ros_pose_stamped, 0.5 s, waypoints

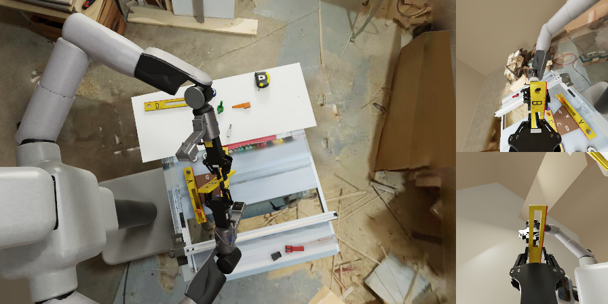R 438 -13 261, 4 89 45, -86 26 -43, 36. L 462 10 254, 4 -82 -58, -86 26 -43, 11. Camera 460 -84 1135, 4 18 -98, 97 -23 0
right_pose: {position: {x: 0.4375, y: -0.0128, z: 0.2611}, orientation: {x: -0.446, y: 0.276, z: 0.415, w: 0.743}}
right_gripper: {position: 0.0362}
left_pose: {position: {x: 0.4622, y: 0.0097, z: 0.2541}, orientation: {x: 0.451, y: -0.765, z: 0.408, w: 0.212}}
left_gripper: {position: 0.0105}

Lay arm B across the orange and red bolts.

right_pose: {position: {x: 0.4376, y: -0.0207, z: 0.2654}, orientation: {x: -0.445, y: 0.276, z: 0.415, w: 0.744}}
right_gripper: {position: 0.0512}
left_pose: {position: {x: 0.4624, y: 0.0094, z: 0.2544}, orientation: {x: 0.451, y: -0.765, z: 0.407, w: 0.211}}
left_gripper: {position: 0.0000}
